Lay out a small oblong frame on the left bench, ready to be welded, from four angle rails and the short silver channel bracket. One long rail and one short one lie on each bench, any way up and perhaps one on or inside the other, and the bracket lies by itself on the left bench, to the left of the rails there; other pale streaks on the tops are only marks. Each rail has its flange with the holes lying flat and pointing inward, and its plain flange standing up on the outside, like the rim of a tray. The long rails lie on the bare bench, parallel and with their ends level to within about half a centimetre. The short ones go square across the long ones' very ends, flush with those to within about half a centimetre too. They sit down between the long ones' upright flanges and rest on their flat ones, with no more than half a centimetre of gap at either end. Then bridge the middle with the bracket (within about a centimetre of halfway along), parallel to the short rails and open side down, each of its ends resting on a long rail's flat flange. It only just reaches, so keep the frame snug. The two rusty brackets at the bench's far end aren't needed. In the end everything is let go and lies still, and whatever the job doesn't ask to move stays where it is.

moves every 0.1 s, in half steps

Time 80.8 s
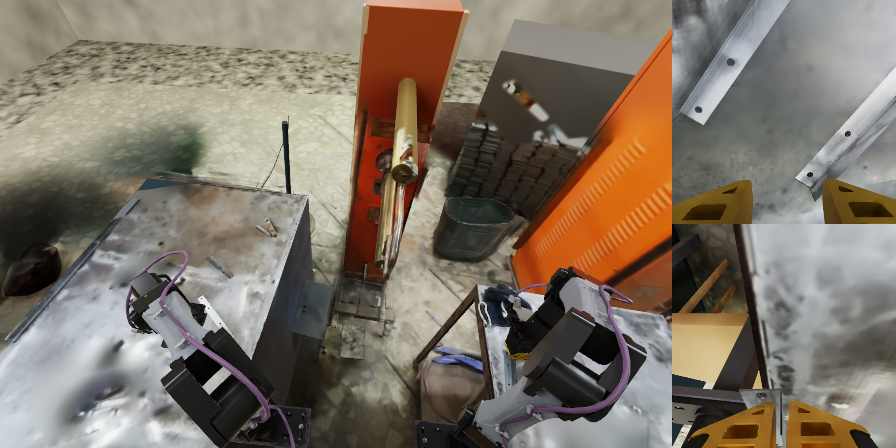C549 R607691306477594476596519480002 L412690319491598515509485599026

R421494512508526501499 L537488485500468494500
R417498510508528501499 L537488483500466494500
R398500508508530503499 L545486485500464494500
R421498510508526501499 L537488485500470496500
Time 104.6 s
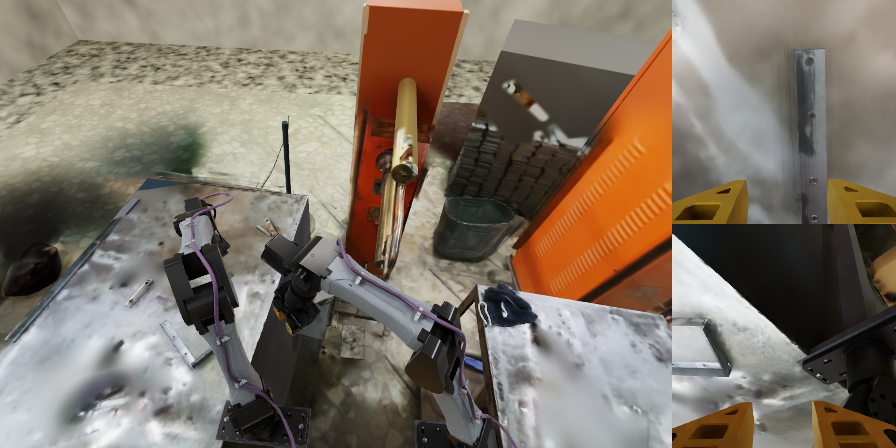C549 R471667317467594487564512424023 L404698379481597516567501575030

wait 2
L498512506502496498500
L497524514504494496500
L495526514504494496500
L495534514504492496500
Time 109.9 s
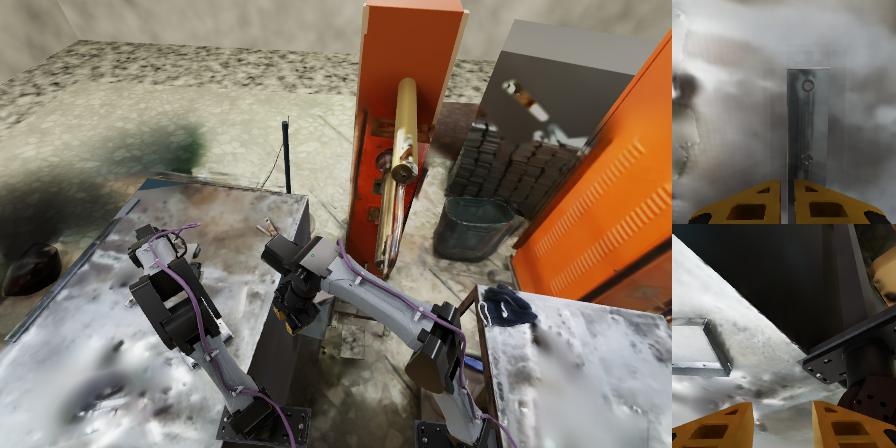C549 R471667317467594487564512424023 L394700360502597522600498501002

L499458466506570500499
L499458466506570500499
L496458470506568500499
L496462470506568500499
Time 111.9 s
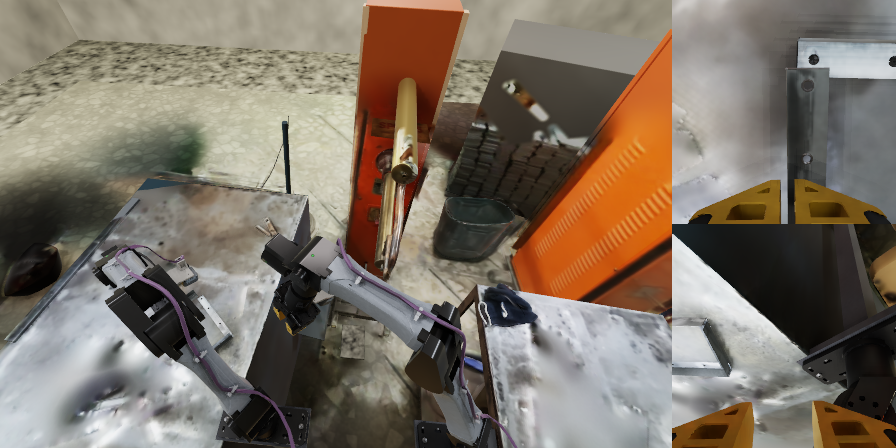C549 R471667317467594487564512424023 L387701347515597516572501430002

L512496499501504492499
L512496499501504492499
L512494499502504494499
L510494497502502494499
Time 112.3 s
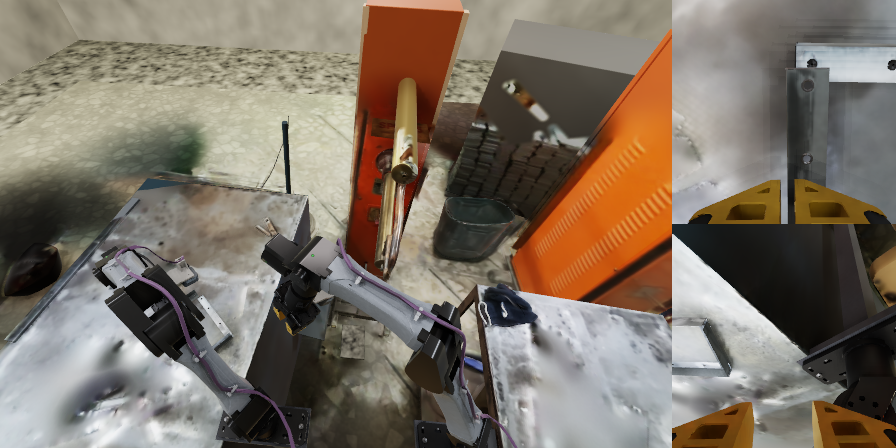C549 R471667317467594487564512424023 L388702347517597518571500429002

L510494497
L508494495
L506494496
L502496498
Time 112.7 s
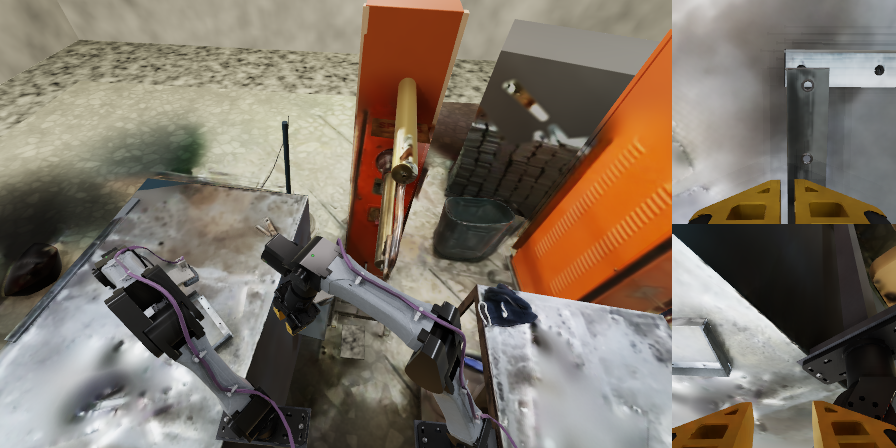C549 R471667317467594487564512424023 L389702346519597517571499429002

L500496500
L498496500
L498496502
L498496502
L498496502
L498496502
L498496502
L498496502
L498496502
L498496500
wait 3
L496504502
L496510504
L496510504
L494516504500500504499
L494522506
L492522507
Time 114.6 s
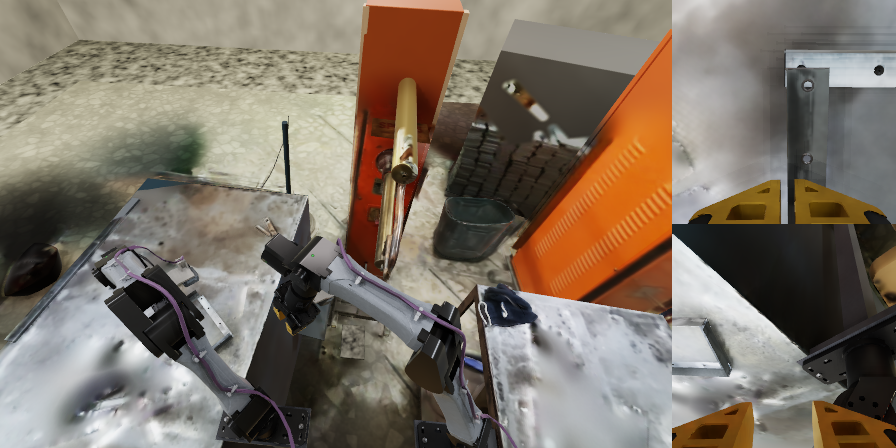C549 R471667317467594487564512424023 L389702347519597518571499429002

L494528506
L496534504
L498534502
L502540500
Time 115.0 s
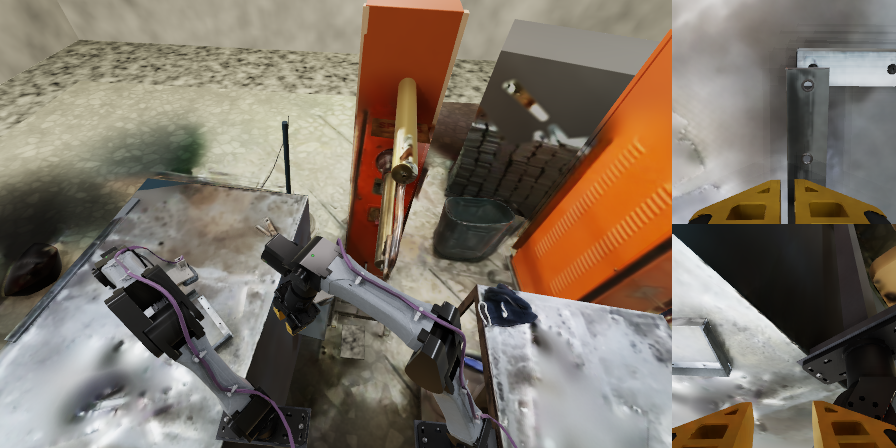C549 R471667317467594487564512424023 L388702347517597519571501429002

L508544495496500498499
L508542495
L506538498
L504534500
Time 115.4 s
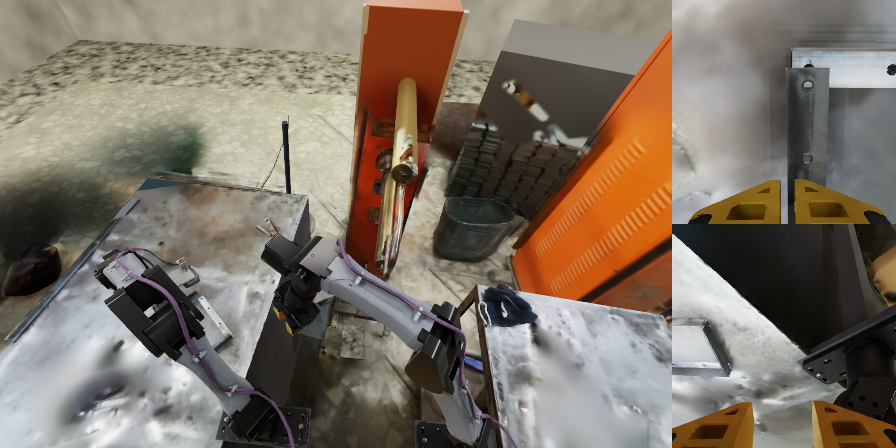C549 R471667317467594487564512424023 L388703347518597519571501429002

L504532500
L504532498
L504532498
L504528498
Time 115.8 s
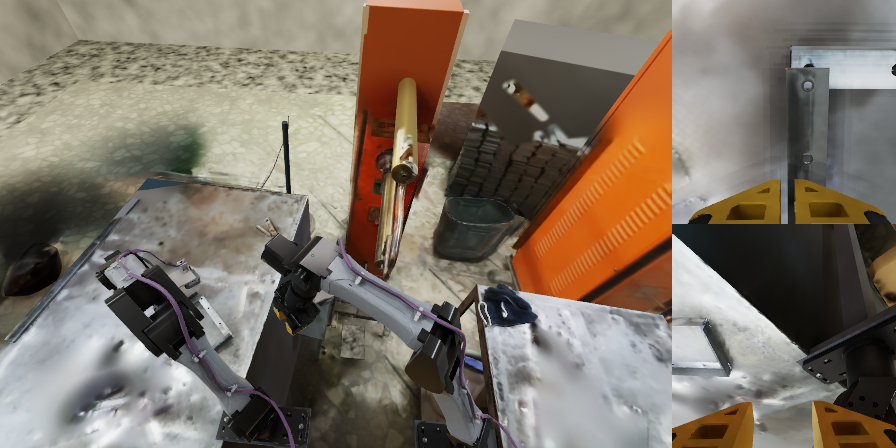C549 R471667317467594487564512424023 L388705347518597518571500429002

L502520498
L500510498
hold
hold
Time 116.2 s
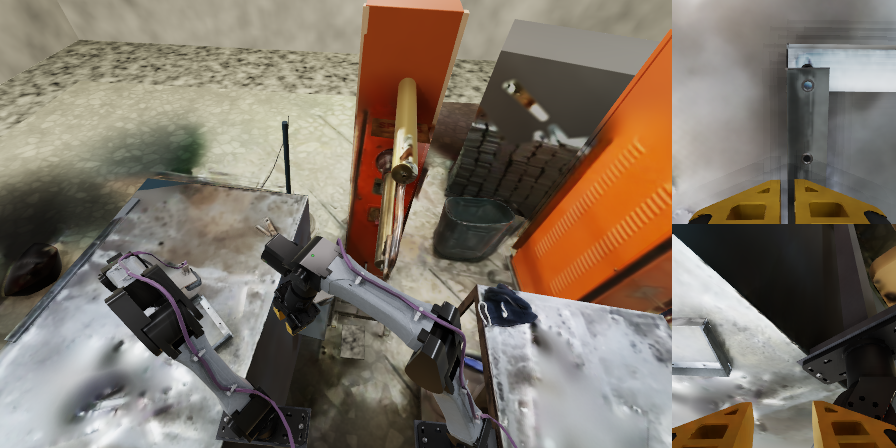C549 R471667317467594487564512424023 L389707347519597518571499430002

hold
L498500498500500500515
L498500498500502500515
L498500498498502500511
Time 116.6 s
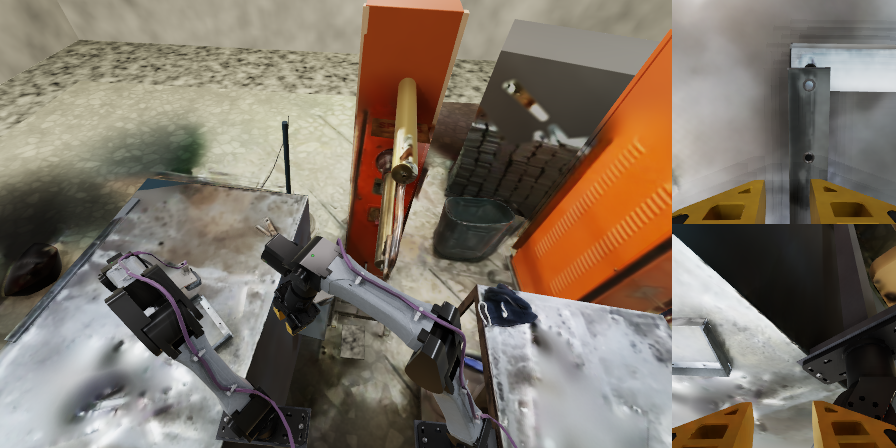C549 R471667317467594487564512424023 L388707347518597518571500430015

hold
hold
hold
L500474500
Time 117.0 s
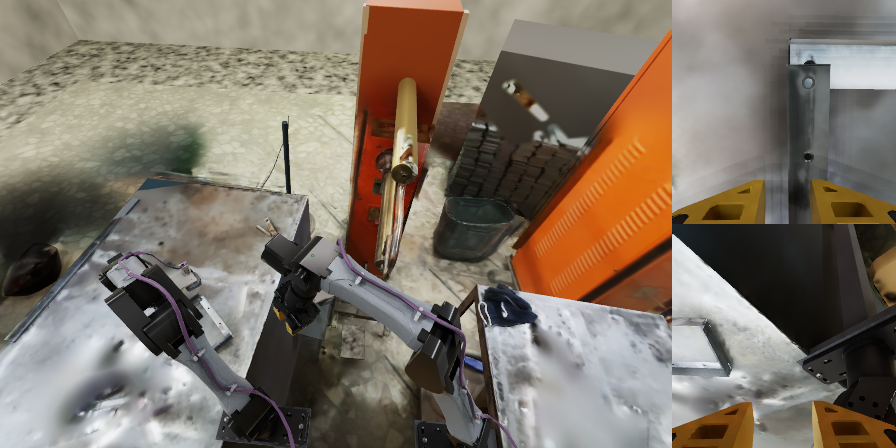C549 R471667317467594487564512424023 L388708346518597517571499430015

L500448500
L504434494500488498500
L509430485500478496500
L516442475497462492500
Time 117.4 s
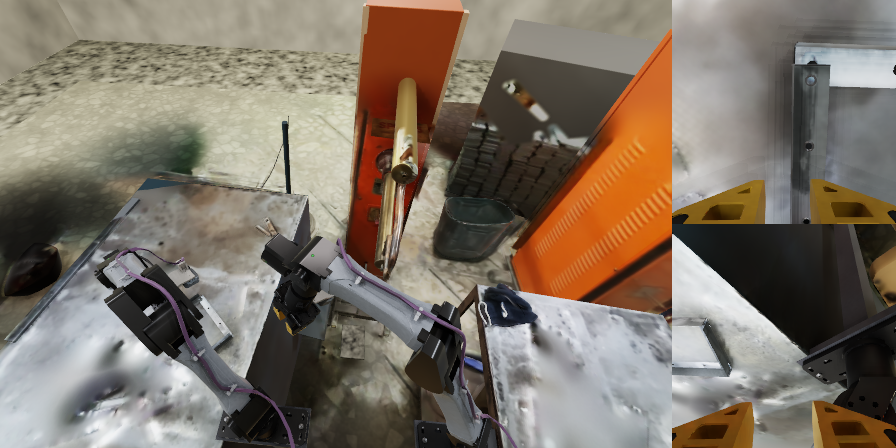C549 R471667317467594487564512424023 L388704347519597517574497432015

L516444473498452494500
L516452469500444494509
L515462465499440492509
L512468469499438492540
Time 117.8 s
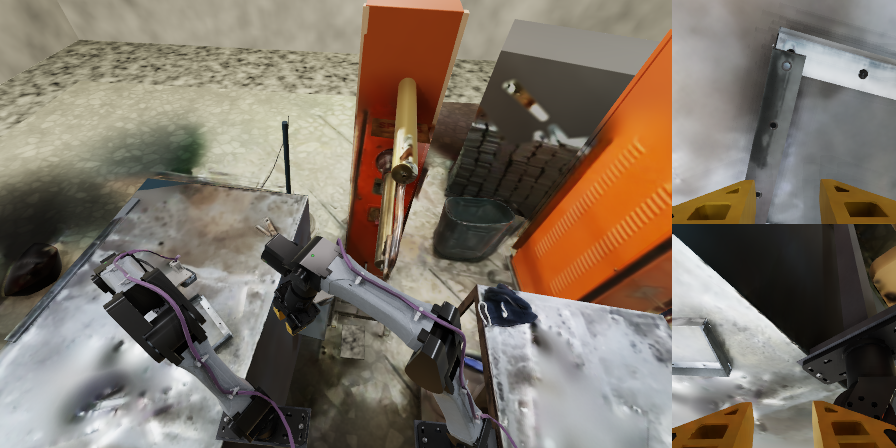C549 R471667317467594487564512424023 L391701341519597516587491452032

L506468475502438496540
L503466482504438498540
L501466484506438500532
L499466484506436502522
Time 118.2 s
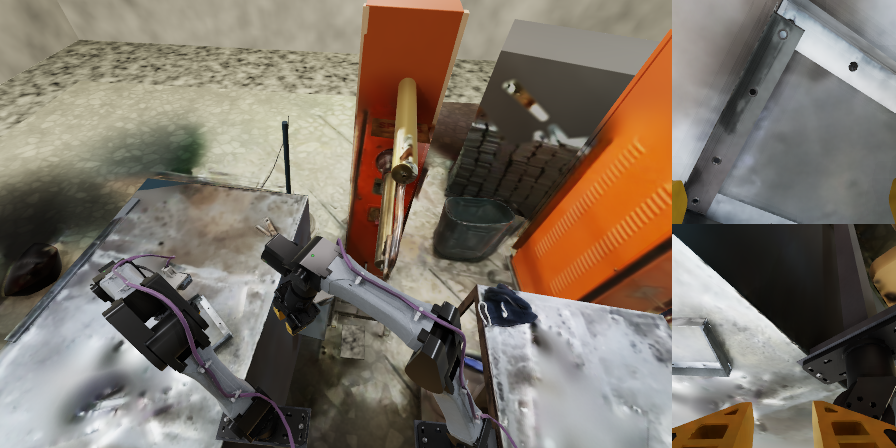C549 R471667317467594487564512424023 L393701337518597517597486478089

L499468484506436502507
L499468484506438500500
L497468484506438502500
L497470484506438502500
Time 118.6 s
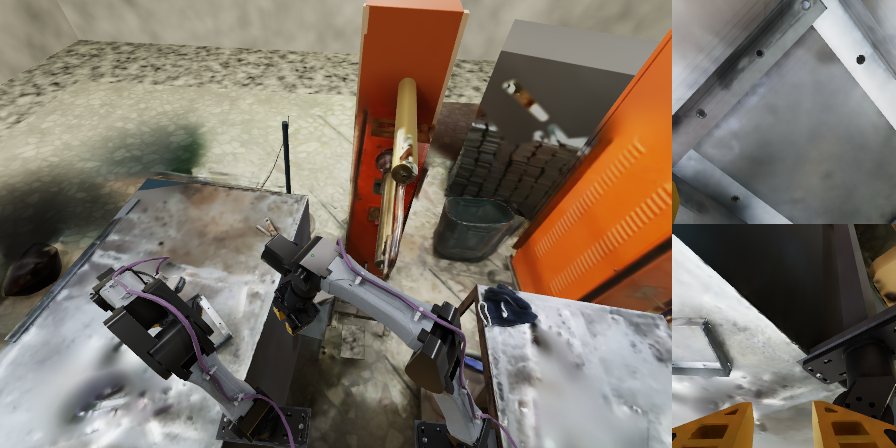C549 R471667317467594487564512424023 L395700332516597519598483506092

L497472482504438502500
L495472484504438502500
L495472482504436502500
L495474480504436502500
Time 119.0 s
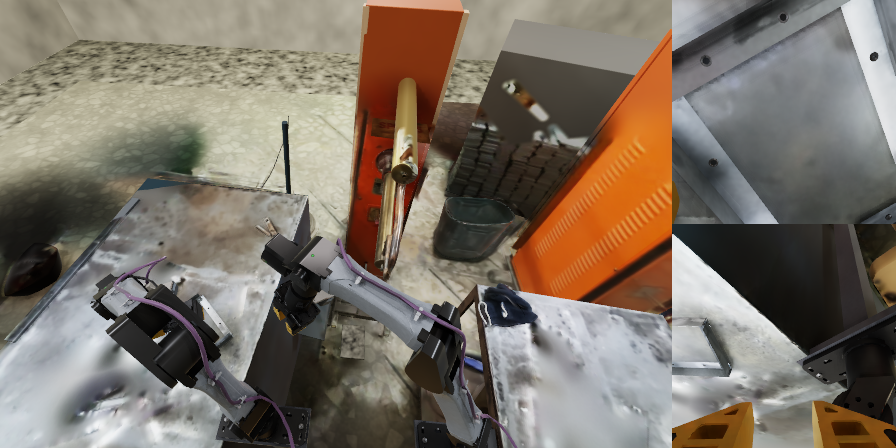C549 R471667317467594487564512424023 L396700329514597521592480534092

L494472478502436504500
L493474481502440504500
L493474481502444504500
L489486485504450506500
